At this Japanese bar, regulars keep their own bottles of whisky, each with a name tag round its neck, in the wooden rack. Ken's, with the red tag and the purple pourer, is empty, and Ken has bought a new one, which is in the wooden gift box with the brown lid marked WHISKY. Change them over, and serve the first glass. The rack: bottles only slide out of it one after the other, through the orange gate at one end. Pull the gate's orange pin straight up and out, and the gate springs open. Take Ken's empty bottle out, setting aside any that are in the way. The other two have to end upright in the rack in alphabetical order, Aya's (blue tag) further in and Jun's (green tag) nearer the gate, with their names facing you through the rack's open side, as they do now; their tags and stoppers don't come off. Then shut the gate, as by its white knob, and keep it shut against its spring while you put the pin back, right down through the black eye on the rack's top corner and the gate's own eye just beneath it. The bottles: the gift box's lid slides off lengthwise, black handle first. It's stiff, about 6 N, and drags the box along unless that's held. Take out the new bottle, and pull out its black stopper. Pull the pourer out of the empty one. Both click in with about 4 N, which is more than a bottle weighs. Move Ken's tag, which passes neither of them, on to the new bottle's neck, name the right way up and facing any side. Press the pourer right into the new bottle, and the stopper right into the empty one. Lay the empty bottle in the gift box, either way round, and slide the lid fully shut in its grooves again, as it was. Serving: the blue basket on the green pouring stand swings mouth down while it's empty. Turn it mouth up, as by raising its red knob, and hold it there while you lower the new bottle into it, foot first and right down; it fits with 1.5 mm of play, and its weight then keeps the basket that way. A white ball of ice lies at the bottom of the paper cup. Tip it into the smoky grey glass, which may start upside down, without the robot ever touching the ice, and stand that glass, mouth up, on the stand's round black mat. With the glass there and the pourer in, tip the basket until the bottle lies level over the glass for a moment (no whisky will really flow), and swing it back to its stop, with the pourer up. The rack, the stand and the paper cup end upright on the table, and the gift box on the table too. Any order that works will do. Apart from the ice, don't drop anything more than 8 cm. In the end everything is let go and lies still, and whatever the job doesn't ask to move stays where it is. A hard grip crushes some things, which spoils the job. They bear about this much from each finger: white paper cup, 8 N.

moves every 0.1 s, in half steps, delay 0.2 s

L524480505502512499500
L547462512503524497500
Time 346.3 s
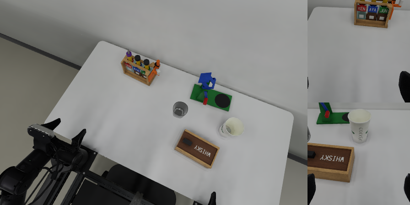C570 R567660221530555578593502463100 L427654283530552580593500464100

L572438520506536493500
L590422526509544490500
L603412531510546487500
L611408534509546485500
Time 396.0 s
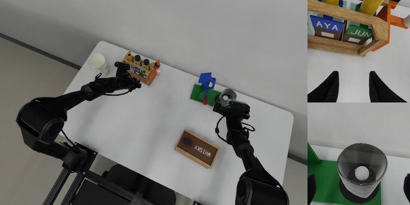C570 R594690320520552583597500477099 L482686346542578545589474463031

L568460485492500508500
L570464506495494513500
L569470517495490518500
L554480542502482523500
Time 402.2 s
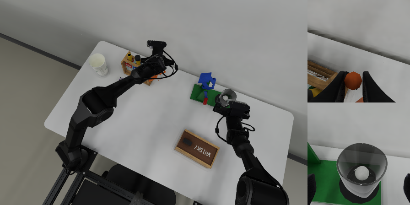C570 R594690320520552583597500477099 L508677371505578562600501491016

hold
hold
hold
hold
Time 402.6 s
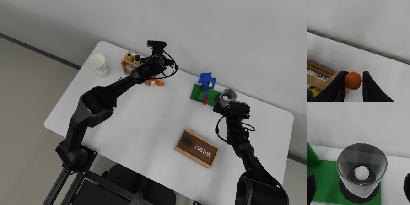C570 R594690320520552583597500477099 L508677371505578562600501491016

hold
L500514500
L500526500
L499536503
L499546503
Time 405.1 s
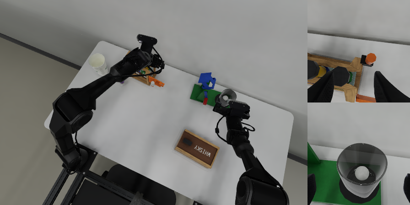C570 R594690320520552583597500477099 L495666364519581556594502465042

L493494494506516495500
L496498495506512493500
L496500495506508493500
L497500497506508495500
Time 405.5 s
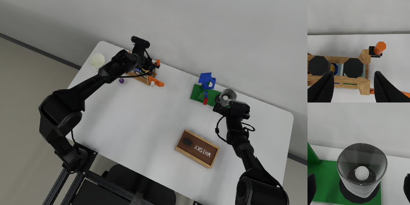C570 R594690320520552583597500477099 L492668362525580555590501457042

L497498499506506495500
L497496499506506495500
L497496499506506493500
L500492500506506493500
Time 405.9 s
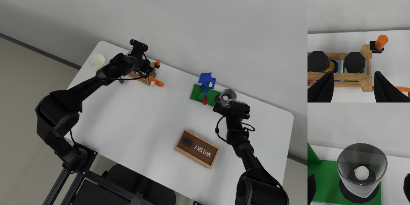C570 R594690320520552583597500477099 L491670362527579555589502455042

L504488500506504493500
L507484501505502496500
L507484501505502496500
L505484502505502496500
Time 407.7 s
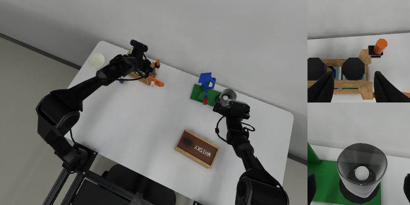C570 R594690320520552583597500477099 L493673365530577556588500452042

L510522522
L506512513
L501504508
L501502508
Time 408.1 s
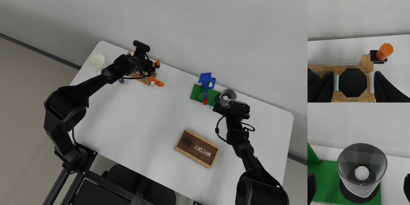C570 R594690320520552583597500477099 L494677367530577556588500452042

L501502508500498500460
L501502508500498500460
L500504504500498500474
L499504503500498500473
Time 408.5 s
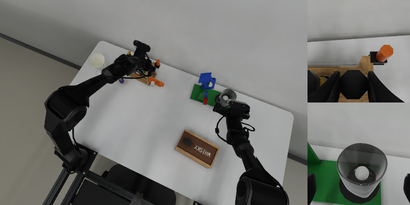C570 R594690320520552583597500477099 L495677368530577556588500452028

L499504503500498500473
L514502492
L528500479
L549500467
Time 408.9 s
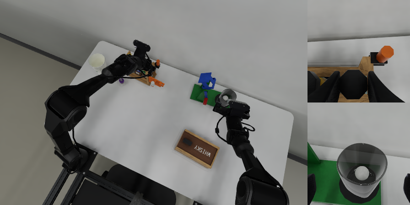C570 R594690320520552583597500477099 L495677368530577557589500454028

L570500456
L588498446
L595496443496502495490
L595492447
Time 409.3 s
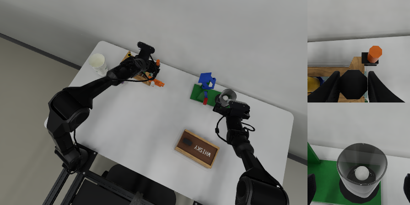C570 R594690320520552583597500477099 L502677364528576558589503454028

L588490457
L569488467
L568478470
L571474468
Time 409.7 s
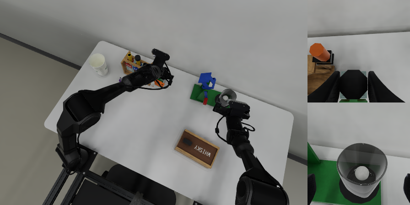C570 R594690320520552583597500477099 L518679356529578555588501453028

L578474463
L557472470
L554476465
L551474467
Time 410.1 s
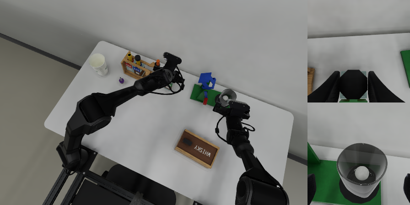C570 R594690320520552583597500477099 L529679352529578555588501453028

L553472466
L546472466
L529474476
L522478481
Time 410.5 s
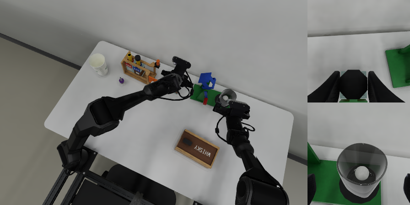C570 R594690320520552583597500477099 L536679347528578555588501453028

L518480486
L519482483
L518484481
L513490485
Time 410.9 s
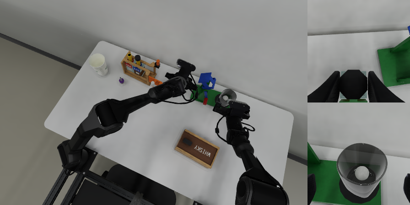C570 R594690320520552583597500477099 L540679345528578556589501453028

L508496488503502497490
L505500491
L505504491
L505504491
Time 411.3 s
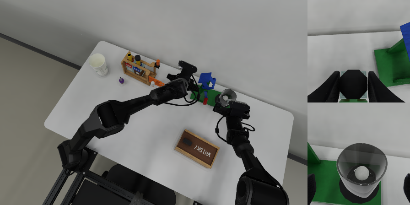C570 R594690320520552583597500477099 L541679345529577557589501454028

L502504490
L502502490
L502502490
L501502488
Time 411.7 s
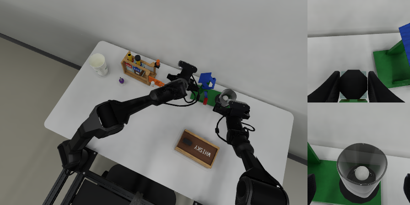C570 R594690320520552583597500477099 L541679345530576557588500453028

L501502488
L502502490
L500502491
L501502493
L501502493
L499502494
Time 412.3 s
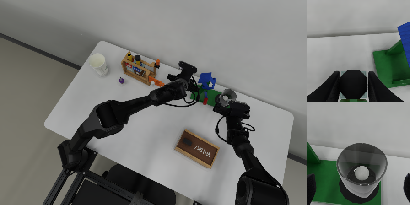C570 R594690320520552583597500477099 L541679345530576558588501453028

L499502494
L500502496
hold
hold
hold
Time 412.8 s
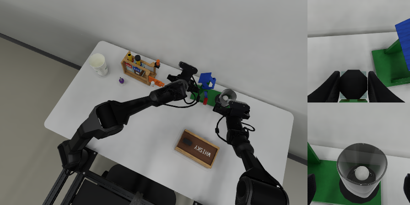C570 R594690320520552583597500477099 L541679344531576557588501452028

L498502501498498501517
L498502501498498501517
L498500501498498501514
L498498505
L498494510
L498494510
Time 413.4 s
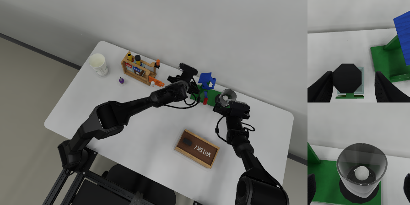C570 R594690320520552583597500477099 L541680343530577556588500453044

L498494510
L489476494
L483456477
L456448485498504501500
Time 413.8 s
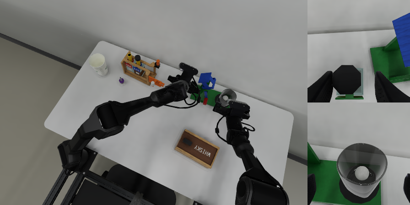C570 R594690320520552583597500477099 L542680343530577556588500453044

L437446495496508500500
L443460504496510500500
L438476519497510497500
L433486527498512496500
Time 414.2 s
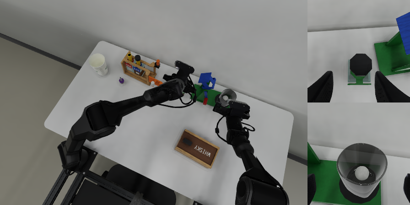C570 R594690320520552583597500477099 L533672341530579554587500452044

L430492529498512495500
L428490534499510494500
L428488534501508493500
L430488533504506494500
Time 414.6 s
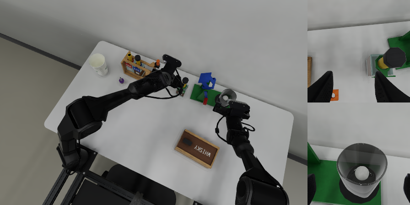C570 R594690320520552583597500477099 L519672347533580550585497448044

L430488535504504494500
L429488538506502495500
L432488539507500497500
L430488540507498497500
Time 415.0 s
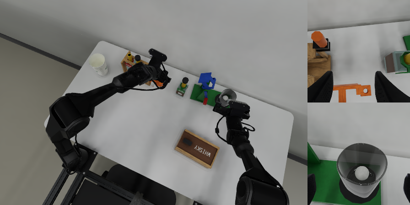C570 R594690320520552583597500477099 L507671353534580550585496447044

L428488541508496499500
L428488541508496499500
L434488538506496499500
L443488534506496499500
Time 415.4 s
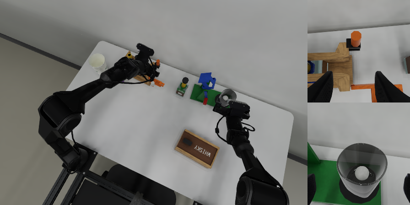C570 R594690320520552583597500477099 L494671360532579552586498450044

L451488528506498499500
L460490522506498499500
L469490518506498499500
L475490513505498498500
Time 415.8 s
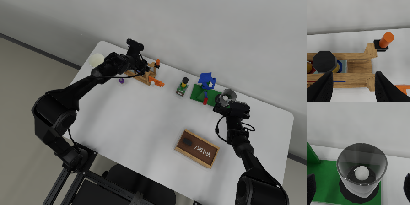C570 R594690320520552583597500477099 L486671364530579554588499452044

L481490511
L483490510
L484490509
L484490509506500499500
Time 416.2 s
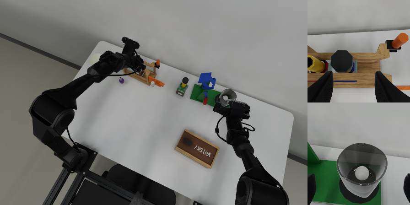C570 R594690320520552583597500477099 L482671366530579554588499453044

L484488509506498499500
L487488506
L491490504
L495490502
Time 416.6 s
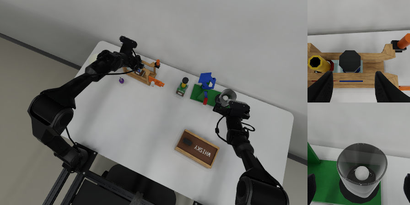C570 R594690320520552583597500477099 L481670367529578555589500453044

L497492503
L497490503
L497490503
L497492503
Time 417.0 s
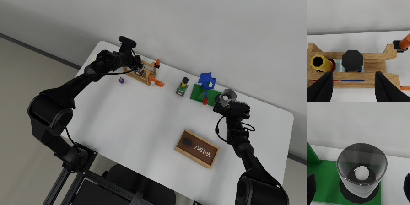C570 R594690320520552583597500477099 L480670367529578555589500454044

L498496501
hold
hold
hold
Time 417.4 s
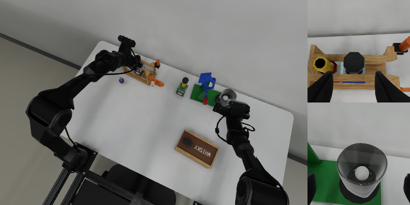C570 R594690320520552583597500477099 L480669367530577556589499454044

hold
L508510512
L513520525
L516530532
L516536532
L516536530
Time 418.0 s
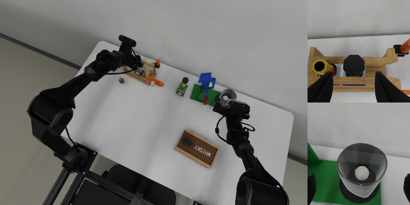C570 R594690320520552583597500477099 L481671370530577557589500454044

L515534528
L512524521
L506514513
L503506507
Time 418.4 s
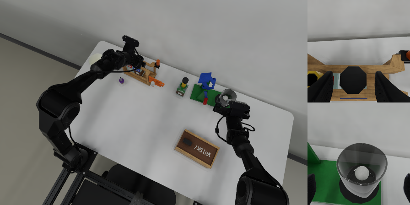C570 R594690320520552583597500477099 L483677373530577556588500453044

L502504505
L502504505500500500460
L502504505500500500460
L502504505500500500471
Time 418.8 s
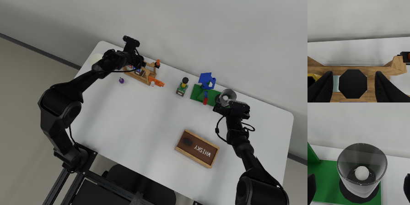C570 R594690320520552583597500477099 L483677374530577557588500453029

L502504504500500500473
L501502502500500500473
L501502502500500500473
L517500490
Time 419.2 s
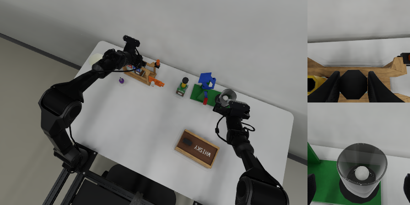C570 R594690320520552583597500477099 L484677374530577557589500453028

L531500477500502500490
L553500466
L576500453
L568500457
L577500452497500493490
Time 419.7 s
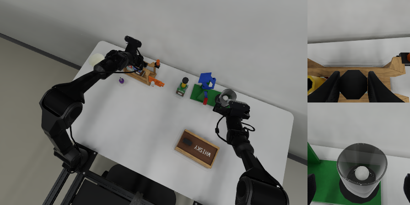C570 R594690320520552583597500477099 L487676372527577558588504453028

L578502450495500494490
L559502461496498495490
L566500456496500495490
L573500452496498495490
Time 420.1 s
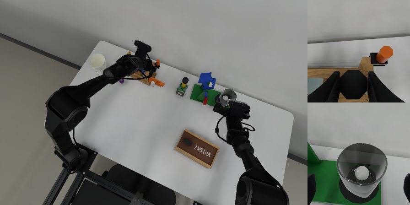C570 R594690320520552583597500477099 L498677366529576558588503452028

L558500459
L562494457
L568492457
L552492464
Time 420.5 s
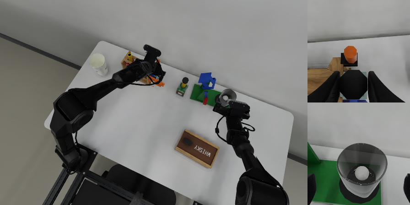C570 R594690320520552583597500477099 L507677362530576558588502452028

L557490461
L556478469
L557474470
L551474473
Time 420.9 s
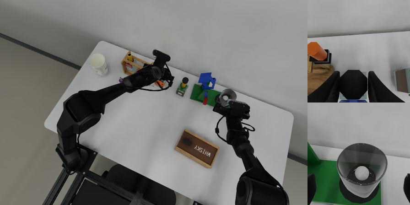C570 R594690320520552583597500477099 L518679356529578556588501452028

L540480476
L530482480
L523482483
L519484485
